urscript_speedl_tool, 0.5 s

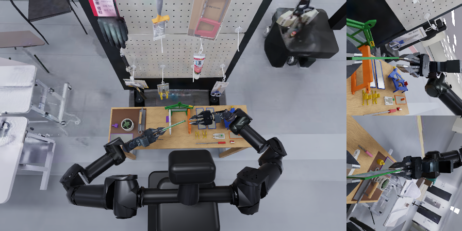R 111 1081 328, -96 25 -14, -23 -41 88, 15. L -61 1096 276, 87 19 46, 37 38 -85, 4. Camera 1354, 0 95 32, 100 0 0

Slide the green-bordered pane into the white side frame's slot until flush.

speedl(in_tool([0.000, 0.001, -0.022, 0.01, -0.02, 0.00]), a=5) # right
rq_move(218) # right
speedl(in_tool([0.002, 0.091, -0.015, 0.56, -0.13, -0.32]), a=5) # left
rq_move(255) # left
